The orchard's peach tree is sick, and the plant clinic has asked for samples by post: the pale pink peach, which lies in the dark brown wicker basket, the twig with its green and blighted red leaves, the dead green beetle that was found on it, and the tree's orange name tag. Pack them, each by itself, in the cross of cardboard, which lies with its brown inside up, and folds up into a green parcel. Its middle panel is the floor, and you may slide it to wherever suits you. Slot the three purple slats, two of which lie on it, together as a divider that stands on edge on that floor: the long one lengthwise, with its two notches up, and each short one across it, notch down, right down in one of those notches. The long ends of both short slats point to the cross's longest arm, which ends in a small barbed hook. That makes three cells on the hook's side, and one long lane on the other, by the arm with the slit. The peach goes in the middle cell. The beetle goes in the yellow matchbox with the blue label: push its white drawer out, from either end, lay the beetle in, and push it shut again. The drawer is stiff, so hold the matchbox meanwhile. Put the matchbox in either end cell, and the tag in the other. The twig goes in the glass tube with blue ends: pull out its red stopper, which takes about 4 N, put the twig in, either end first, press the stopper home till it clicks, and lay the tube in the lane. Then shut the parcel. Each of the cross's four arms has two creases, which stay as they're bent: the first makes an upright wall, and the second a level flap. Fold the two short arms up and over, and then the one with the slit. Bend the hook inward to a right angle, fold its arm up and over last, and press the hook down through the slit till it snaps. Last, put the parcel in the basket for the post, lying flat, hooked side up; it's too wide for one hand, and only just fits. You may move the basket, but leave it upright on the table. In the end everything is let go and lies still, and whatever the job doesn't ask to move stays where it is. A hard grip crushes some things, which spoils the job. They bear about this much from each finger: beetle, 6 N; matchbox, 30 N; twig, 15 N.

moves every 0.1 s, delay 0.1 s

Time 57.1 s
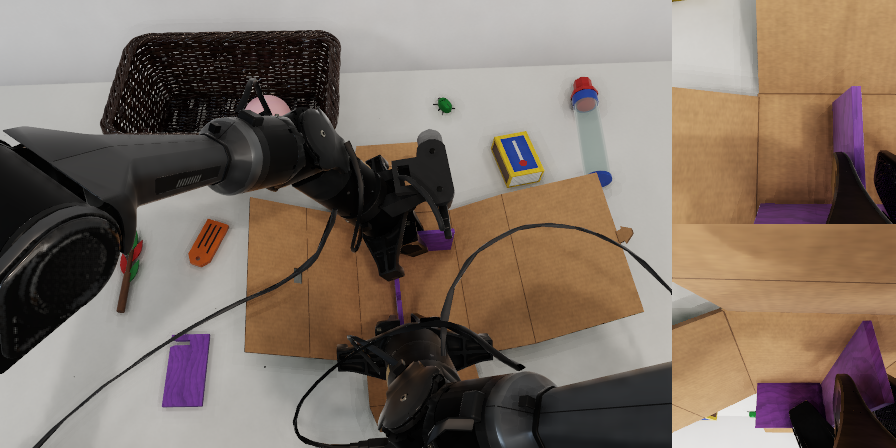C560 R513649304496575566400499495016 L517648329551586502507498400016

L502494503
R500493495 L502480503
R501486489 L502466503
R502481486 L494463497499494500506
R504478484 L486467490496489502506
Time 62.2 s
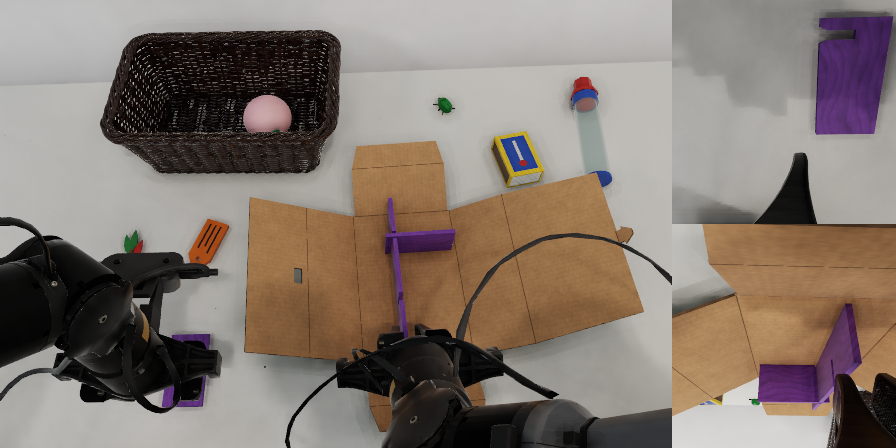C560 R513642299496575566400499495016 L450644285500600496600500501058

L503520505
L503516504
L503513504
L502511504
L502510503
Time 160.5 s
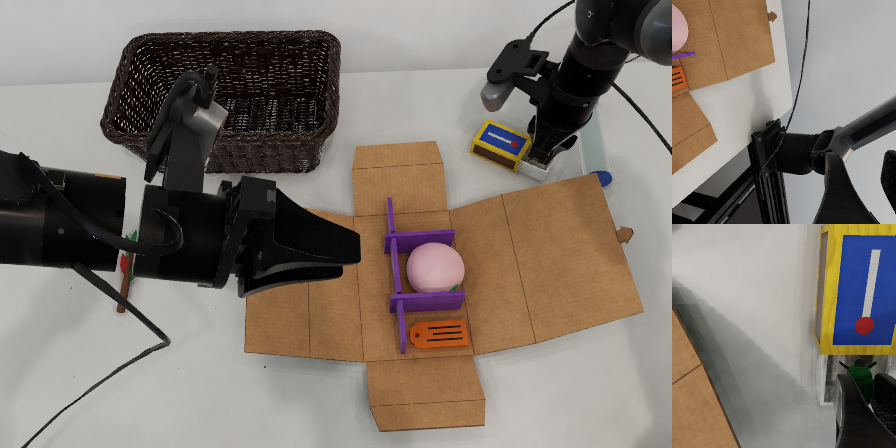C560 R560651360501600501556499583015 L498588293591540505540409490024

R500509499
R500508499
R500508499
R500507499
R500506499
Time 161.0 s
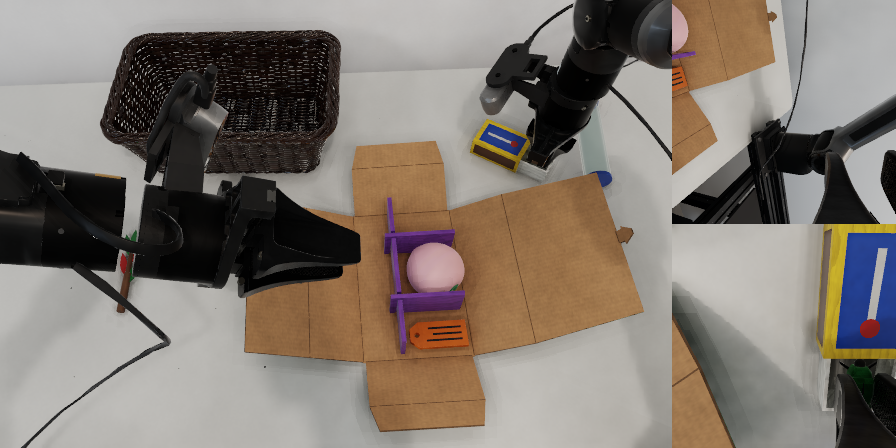C560 R560653360501600500556499583015 L498588293591540505540409490024

R500503500
hold
hold
hold
hold
R500500500500500500506
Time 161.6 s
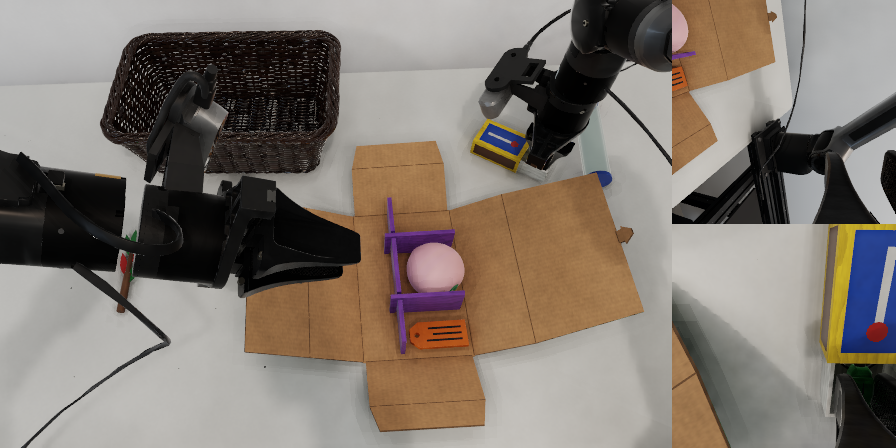C560 R560654360501600499556500583015 L498588293591540505540409490024

R500500500500500500506
hold
hold
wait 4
R500486500
R500473499
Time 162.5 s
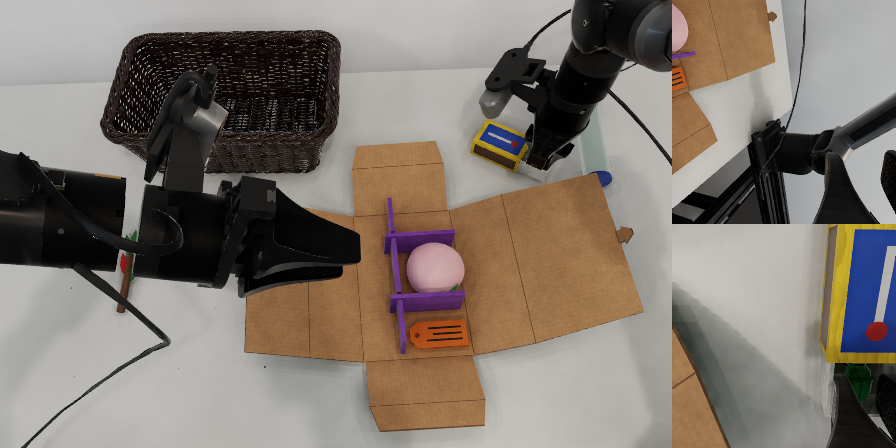C560 R560654360501600499556500583020 L498588293591540505540409490024

R497468501502500503512
R495467501505500507512
R492475504509500513517
R488484505511500518512
R489491505508500514506
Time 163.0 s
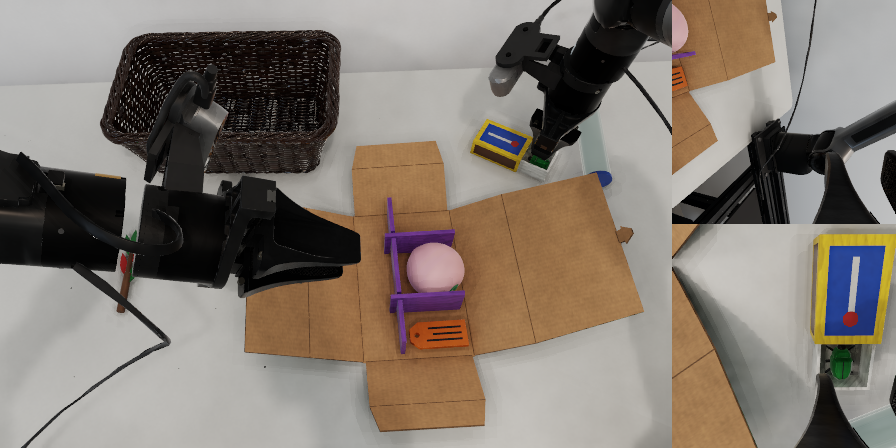C560 R559645361494600504555500583041 L498588293591540505541409490024

R489493506509500514513
R489492505509500514512
R489492505509500514505
R489491506510500514507
R489491506510501514507
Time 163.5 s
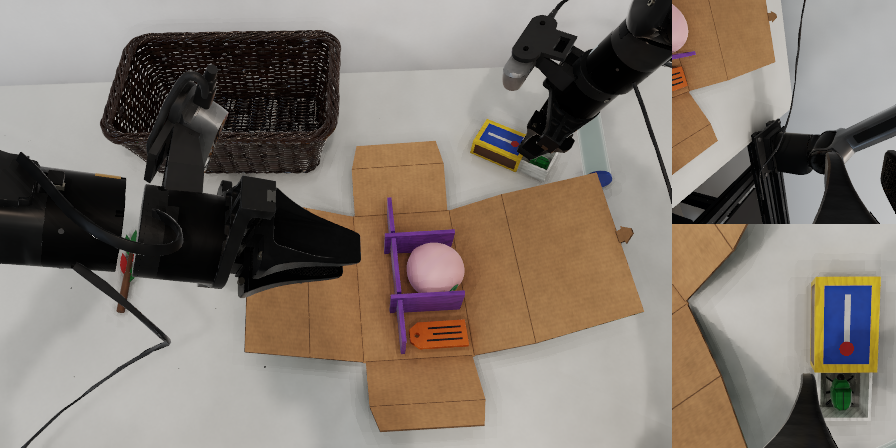C560 R555645363475596515555501584057 L498588293591540505541409490024

R489491506510501515500
R492491504507501510500
R495492503505500506500
R497492501503501503500
R498493500
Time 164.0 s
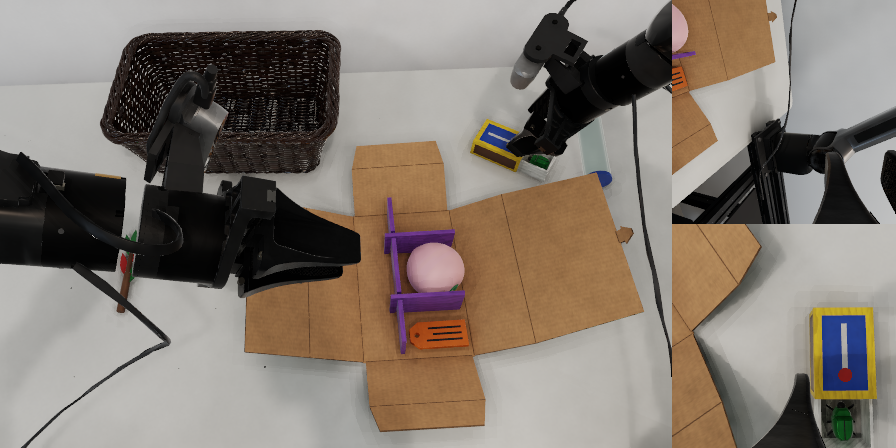C560 R552644365462590523555501584062 L498588293591540505541409490024

R498493500
R498493500
R499494500
R499497500
hold
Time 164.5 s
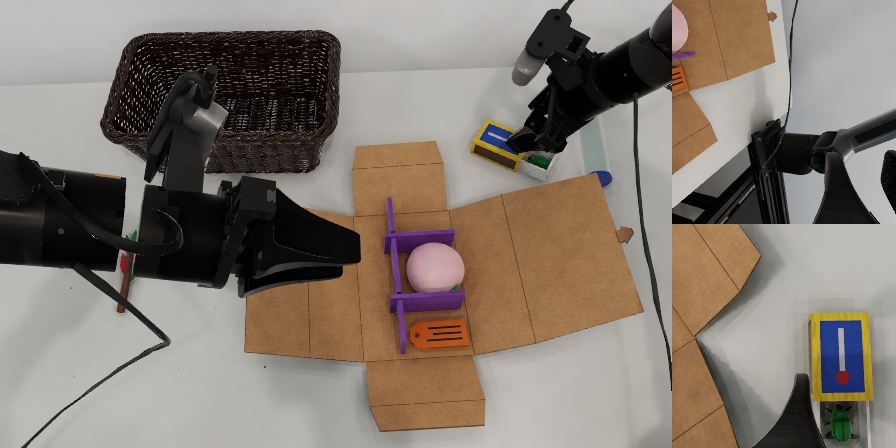C560 R552642365461589525555501583062 L498588293591540505541409490024

hold
hold
R497509502500499499500
R494517505
R492521505
R491522505
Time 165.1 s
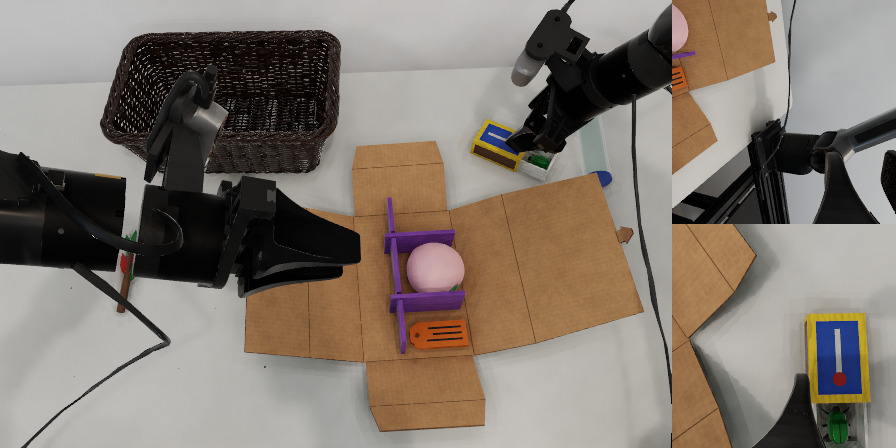C560 R552644366462589526556500583062 L498588293591540505541409490024

R490519505
R491516505
R493511504
R493510504
R493510504
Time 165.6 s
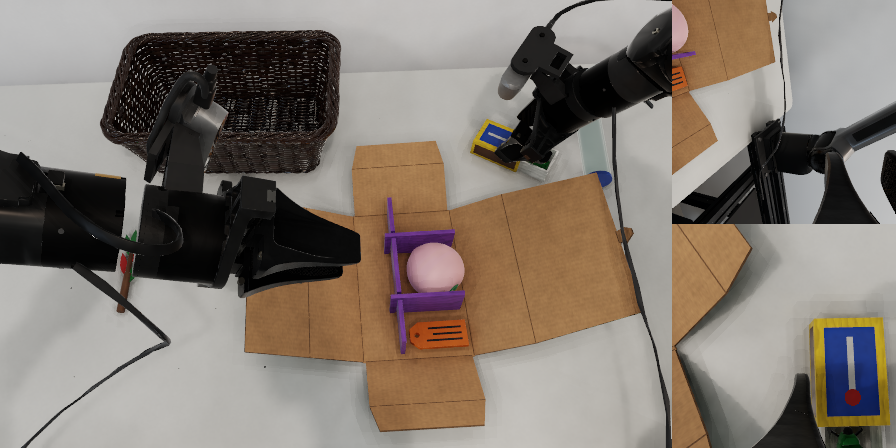C560 R550650367462589525556500583062 L498588293591540505541409490024

R493511504
R492512504
R493510504
R494508503
R495505502
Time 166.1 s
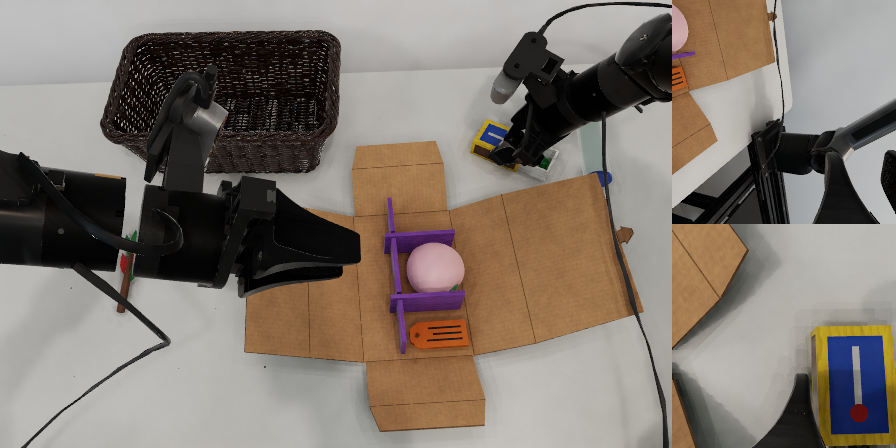C560 R549652367462589525556500583062 L498588293591540505541409490024

R496504502
R496504501
R496504501
R497504501
R498503501
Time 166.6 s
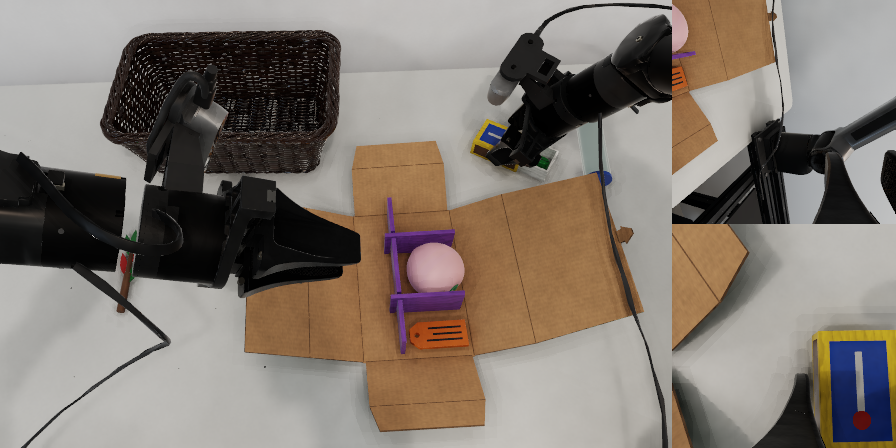C560 R548653368462589525556500583062 L498588293591540505541409490024

hold
hold
hold
R500500500500499500495
R500500500500499500495
R500500500500499500493
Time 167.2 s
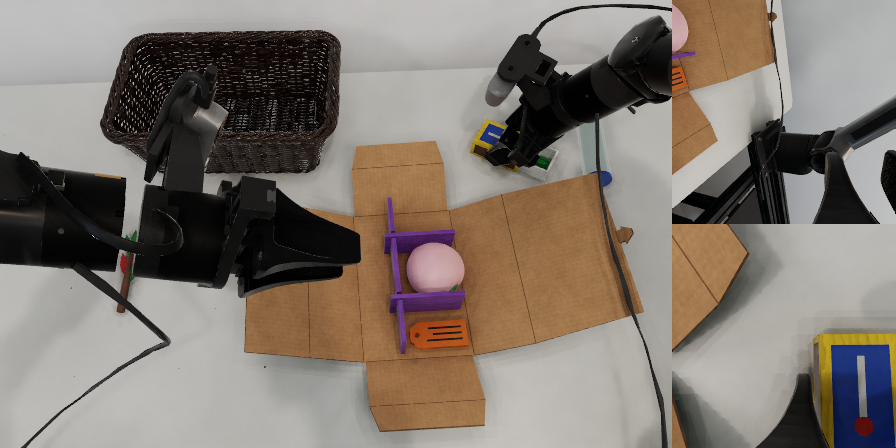C560 R548654368462589525555500583059 L498588293591540505541409490024

R500500499499500500493
R500500499499500501493
R500500499499500501493
R501500499500500500493
R500500499500500500493
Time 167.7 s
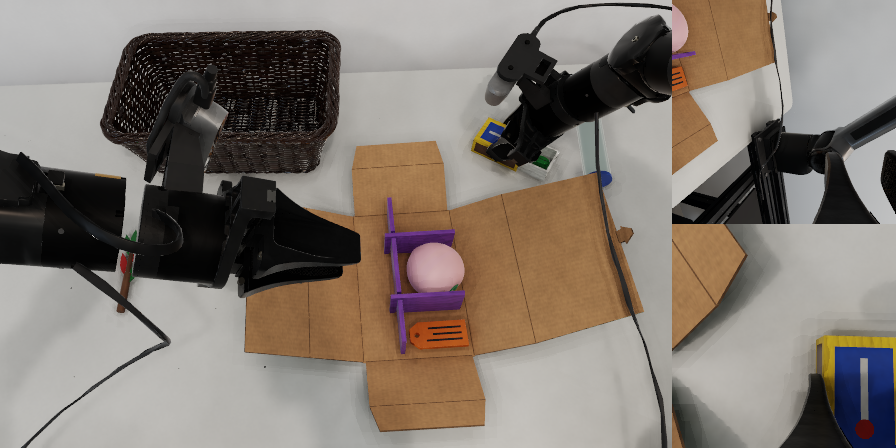C560 R548653368462589525555500584046 L498588293591540505541409490024

R500500499500500500494
R500500499500500500495
R500500499500500500495
R500500499500500500506
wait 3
R499485499499501500500 L505503507493496499495
R499470499499502500500 L510505515486492497495
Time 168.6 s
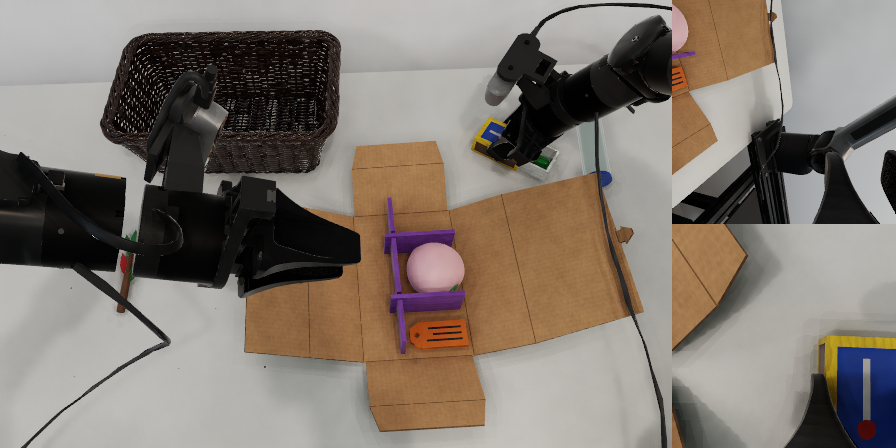C560 R548653368461589525555500584044 L498588293591540505541409490023

R496462500496509502500 L513508522480489496500
R494459503495514503500 L516507525478487496500
R491462504493519503500 L516507526478487496495
R491465503492521503500 L517507526478487496495
R492467502492522503500 L517507526478487495500
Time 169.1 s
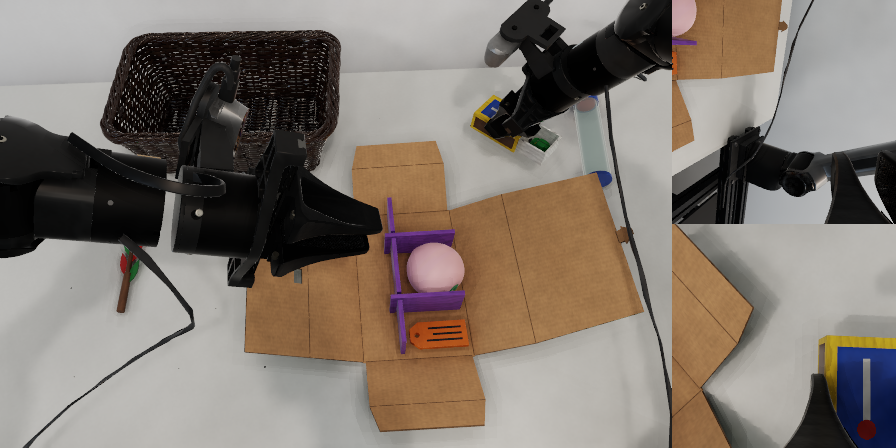C560 R545642369463589525568508573044 L503592301592538507536409520016

R493468502493523503500 L517507526478487495500
R495469501493523503500 L516507526477487496500
R495470501494523503500 L516508525477487496500
R496472500494523503500 L516508525477487496495
R497473499494524502500 L517508525478487496495
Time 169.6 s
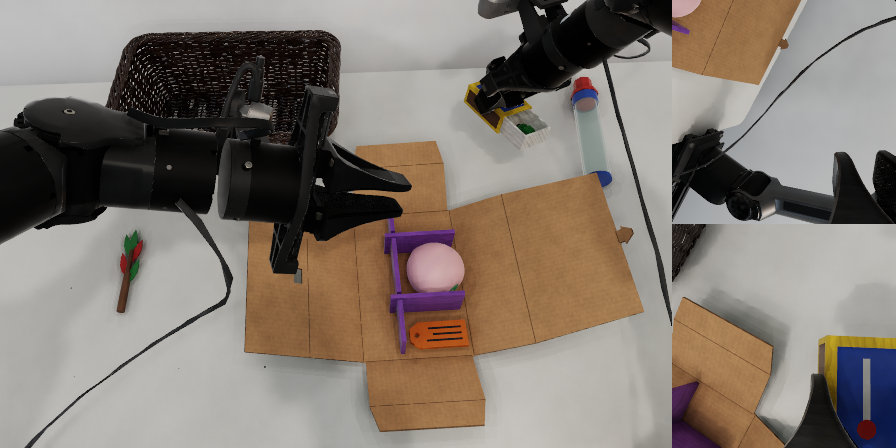C560 R542632368466591524587520545044 L509595310593536512525419553013

R498475498494524502500 L517508525478487496500
R499476498494524502500 L516508525477487496500
R501478497495524502500 L516508525477487495500
R501479497495524501500 L516509525477487495500
R502481496495524501500 L517509525477487496495
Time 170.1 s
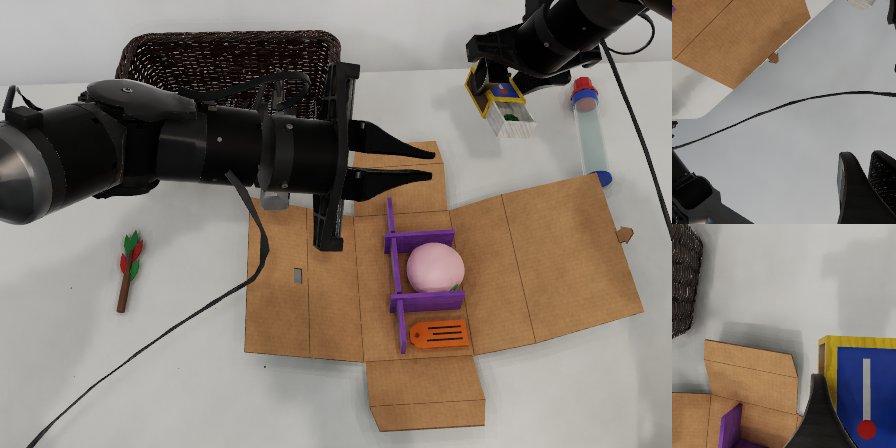C560 R540625366472593524596526511044 L515598319592536516509439579010

R502483495495524501500 L517509524477487496495
R503484495496524501500 L516509524477487496500
R504484495496524501500 L516509524477487496500
R505485495497524501500 L516509524477487496500
R505486495497524500500 L516508524478488496500
